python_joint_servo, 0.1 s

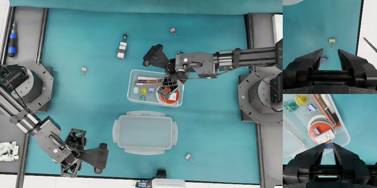R joints -4 8 20 0 63 32, 20 -105 102, 0 -2 -100, 82 -57 1, 17. L joints -45 7 27 0 57 -38, -240 223 72, 1 1 -100, -99 12 -1, 35. Camera -237 -1 969, 24 1 -97, 4 -100 0
right.servo_j([-0.067, 0.135, 0.342, -0.002, 1.106, 0.551])
right.gripper.move(0.017)
left.servo_j([-0.778, 0.117, 0.466, 0.002, 0.998, -0.661])
left.gripper.move(0.035)

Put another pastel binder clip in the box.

right.servo_j([-0.067, 0.136, 0.346, -0.001, 1.097, 0.555])
right.gripper.move(0.000)
left.gripper.move(0.036)
